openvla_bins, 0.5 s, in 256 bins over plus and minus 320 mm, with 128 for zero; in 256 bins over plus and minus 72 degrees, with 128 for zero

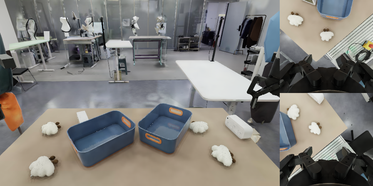R 392 53 458, 2 90 44, 75 28 -60, 85. L -430 57 466, 1 90 43, 74 28 -61, 85. Camera 554, 0 -90 -43

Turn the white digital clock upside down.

128 128 128 128 128 128 255 133 129 144 128 115 122 216
